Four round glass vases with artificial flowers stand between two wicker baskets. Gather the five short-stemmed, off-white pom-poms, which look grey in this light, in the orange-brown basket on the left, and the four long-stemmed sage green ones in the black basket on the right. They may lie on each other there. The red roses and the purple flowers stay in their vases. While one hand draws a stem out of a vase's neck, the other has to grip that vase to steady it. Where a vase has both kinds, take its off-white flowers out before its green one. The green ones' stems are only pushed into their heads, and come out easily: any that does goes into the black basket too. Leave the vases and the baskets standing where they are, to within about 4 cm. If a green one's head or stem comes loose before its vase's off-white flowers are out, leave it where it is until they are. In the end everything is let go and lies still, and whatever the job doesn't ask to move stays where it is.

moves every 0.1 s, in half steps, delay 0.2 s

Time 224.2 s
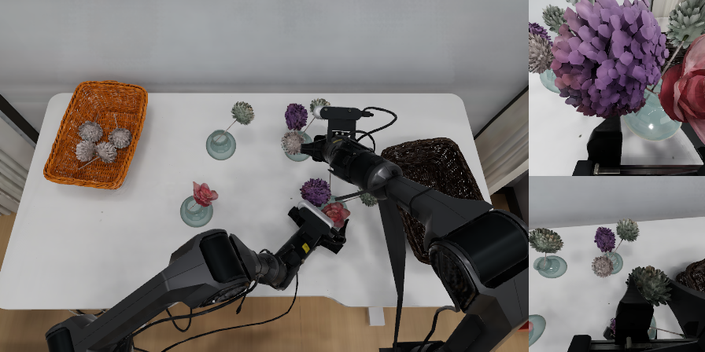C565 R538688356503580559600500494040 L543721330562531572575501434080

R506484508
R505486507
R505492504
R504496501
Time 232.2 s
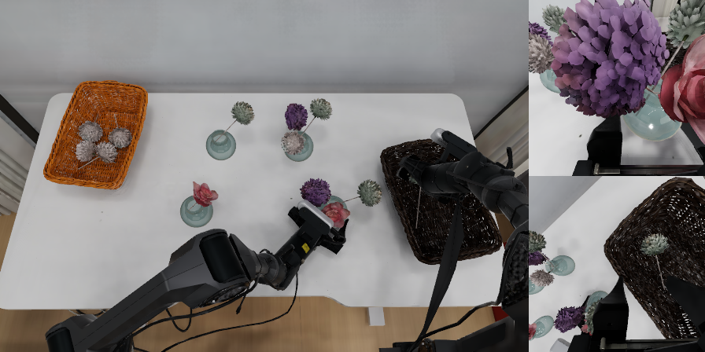C565 R583695338493591541585527454069 L543721330562531572575501434080

R444472470539534503500
R443476472533536501500
R464482481523528501500
R465484477518532500500
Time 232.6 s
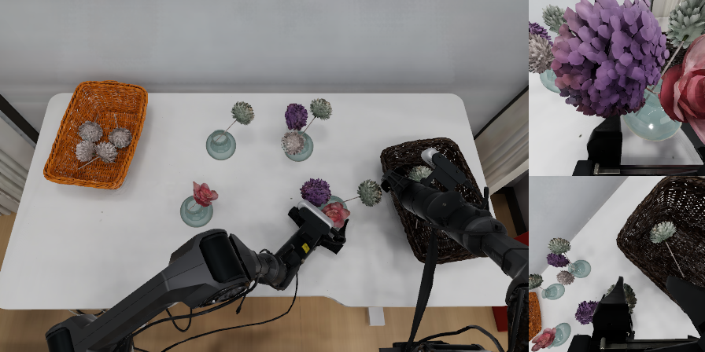C565 R572692332498581559576540449069 L543721330562531572575501434080

R454484470515536497500
R444482464515540497500
R467486473510534498500
R485508496507528498500
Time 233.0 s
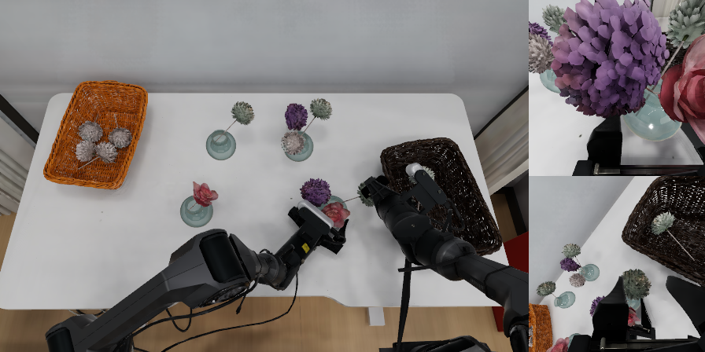C565 R562690328508574567566546441069 L543721330562531572575501434080

R492524516505524497500
R488524527506520499500
R493518531506512499500
R499512530506504499500
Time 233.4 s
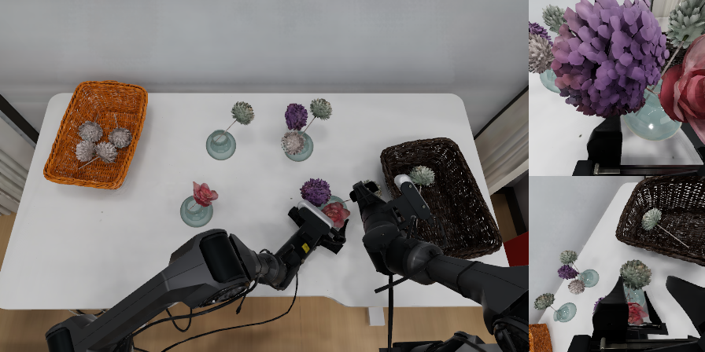C565 R559693326520573566557546432069 L543721330562531572575501434080

R503510528
R505508525
R504506524
R501508521
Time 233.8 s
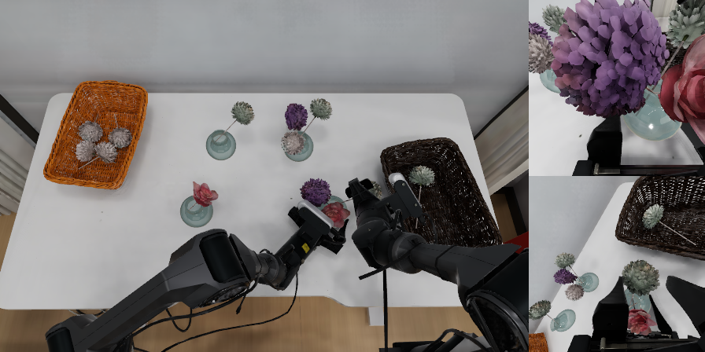C565 R559696329523572566555547430069 L543721330562531572575501434080

R501508521
R500508518
R499504514
R496500512
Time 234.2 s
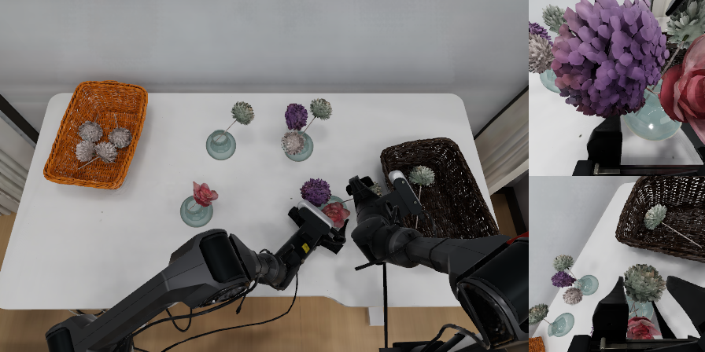C565 R560698331523571566555547431069 L543721330562531572575501434080

R497498510
R495498509
R496498507
R496498507
R495500506
R497500503
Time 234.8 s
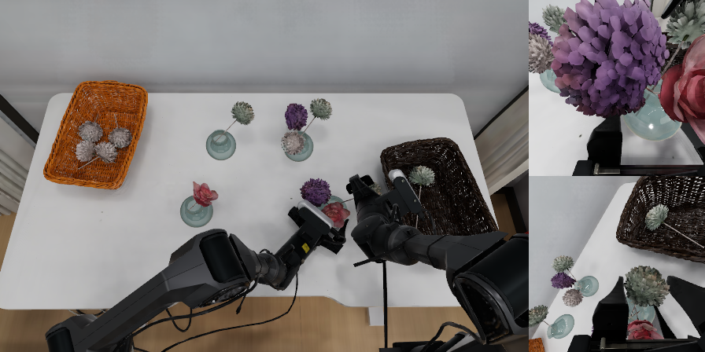C565 R560698332523571567555547431069 L543721330562531572575501434080

hold
hold
hold
R500500500500500500460
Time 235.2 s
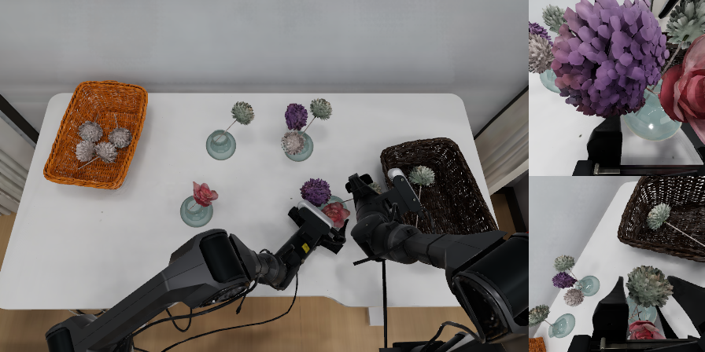C565 R559698333523571567555547431069 L543721330562531572575501434080

R500500500500500500460
R500500500500500500473
R500500500500500500478
R500500500500500500478
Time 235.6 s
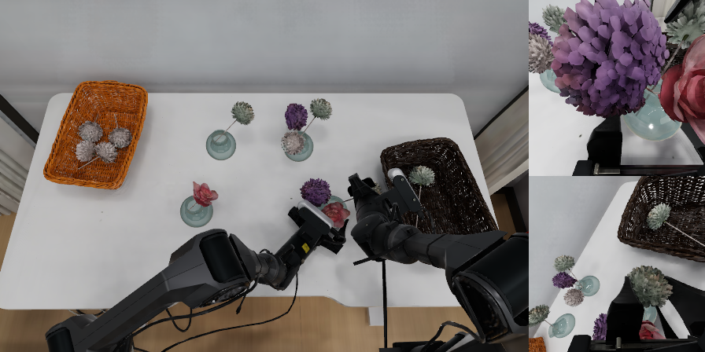C565 R559698333523571567555548431051 L543721330562531572575501434080

R500500500500500500478
R519480502
R537462505
R551442508
R555434506
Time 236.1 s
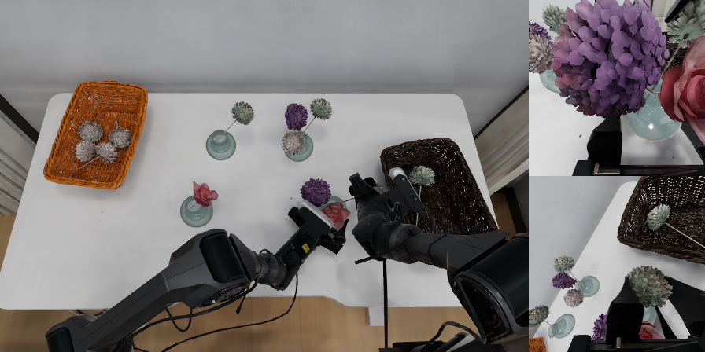C565 R561697333522571567555547431051 L543721330562531572575501434080

R544440503
R534446502
R517466501
R507480501
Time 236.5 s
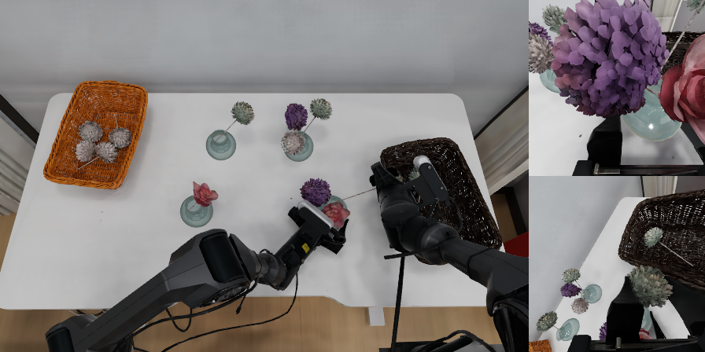C565 R569688334523571567555547431051 L543721330562531572575501434080

R500490500
R497492500
R497492500
R497492500
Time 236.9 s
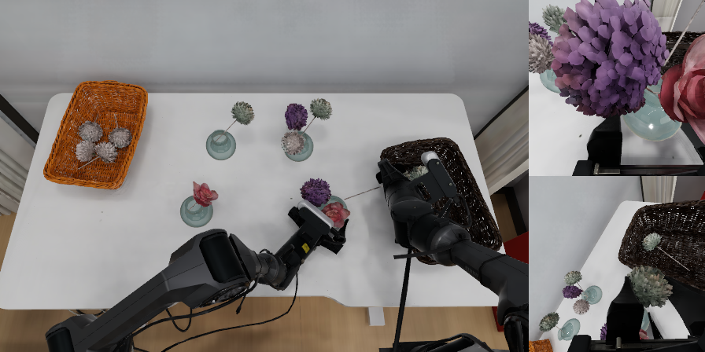C565 R571685334523571566555547431051 L543721330562531572575501434080

R497492500
R499496502
hold
hold
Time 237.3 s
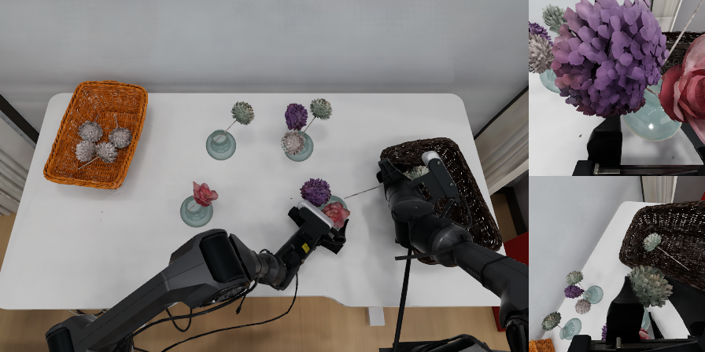C565 R571684334523571567555547431051 L543721330562531572575501434080

hold
hold
R509488505503492500490 L500502500500500500521
R516476508506484502490 L500500500500500500521
R525464513507472504490 L500500500501500498514
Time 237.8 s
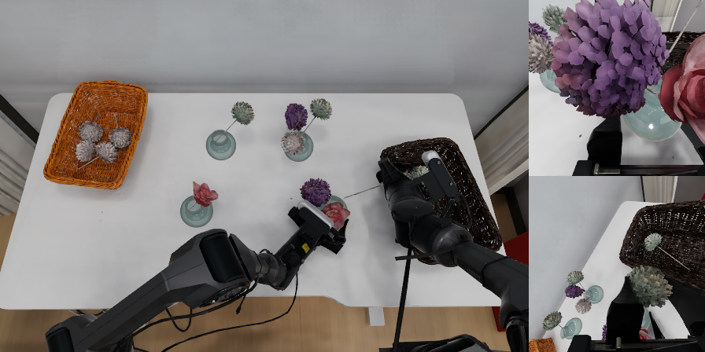C565 R571684335522571567555548431051 L543721330562531572576501434083

R528462513506462505490
R531472507500456503490 L485492477
R527480504494454501490 L467486455
R523490503488456496490 L448482447499502502500
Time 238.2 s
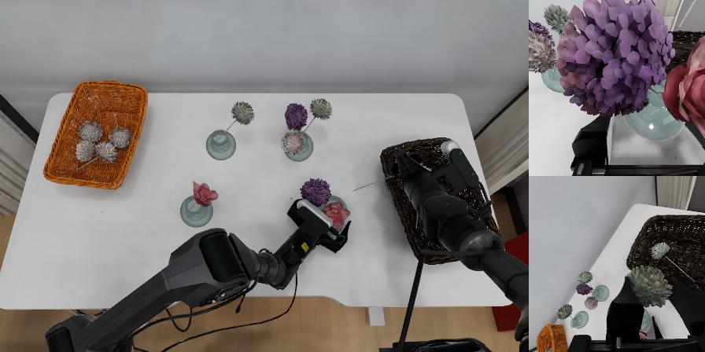C565 R576678338510568573561554441051 L542721330562531572576501435099

R522498502484460495490 L438478449497502500500
R517508498484472495490 L454482468
R515516497484478495490 L453484495499504502500
R517518498483480496490 L446484515499508504500
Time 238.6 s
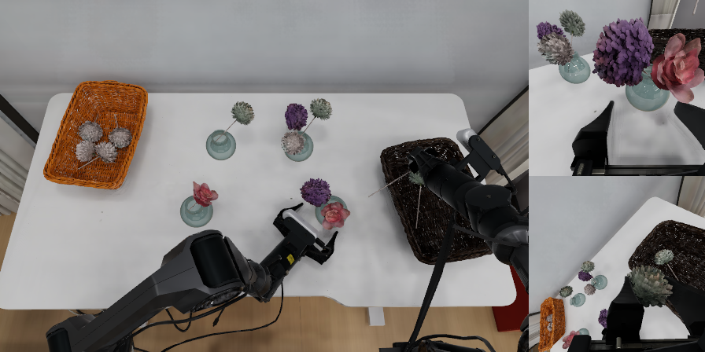C565 R580674339494571570574551455051 L532719323561533572576502435099

R520518498481480495490 L433482528498510506500
R515516497485486496490 L453486523497506503500
R514516496485486496490 L460480530499506502500
R517516498483486496490 L462472536499506502500
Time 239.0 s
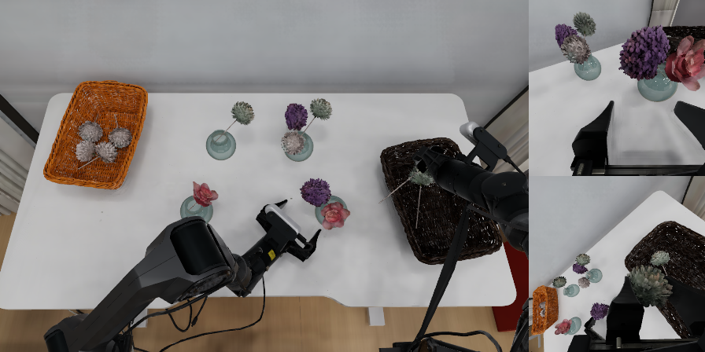C565 R583675339488576564580545461051 L522717325562537569574504433099

R520516498481482495490 L454468547497508503500
R515516497483486496490 L462480536495506503500
R515518494483486496490 L462480536495506503500
R518520497481486495490 L461478538495506506500
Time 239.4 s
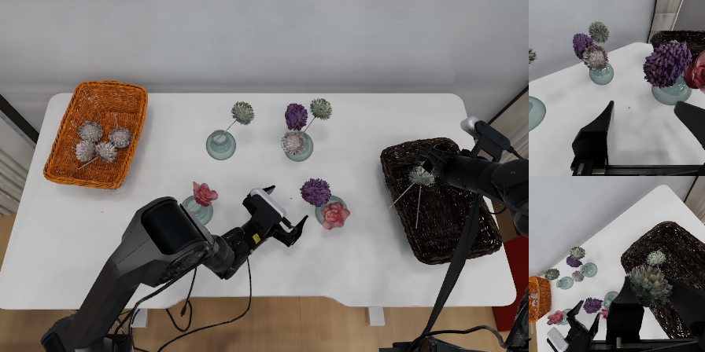C565 R586676339485581557585540466051 L515712333563537568572504431099

R521520496479484494490 L455472549495506506500
R515518497483488496490 L465480536496504505500
R515520497483488496490 L464480538495506503500
R517520495481488495490 L463476542495506503500
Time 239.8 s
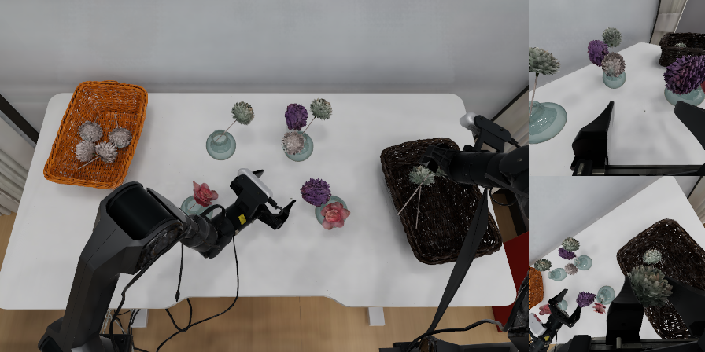C565 R589677339483586548589534470051 L507707340563540566571504430099

R521522496479486494490 L455470551496506505500
R517520495483490496490 L466474545
R514524496483488496490 L465478543499504502500
R514526496481486495490 L461480548499506502500
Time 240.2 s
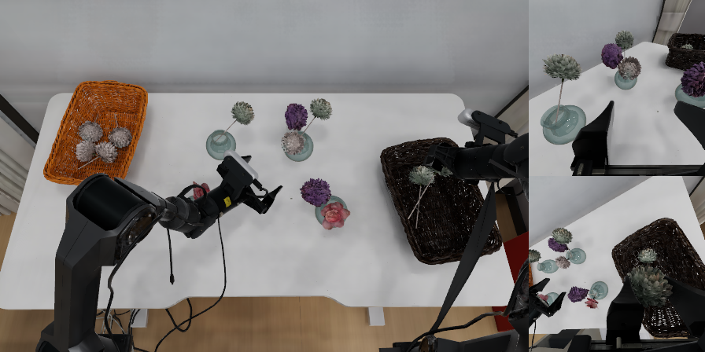C565 R591679339483590540593528476051 L500703348564542564570504428099

R518530497479484494490 L452476556497508503500
R514524496484488495490 L462480544
R511532496481488495490 L457488543
R510538498481486495490 L450494545500506503500
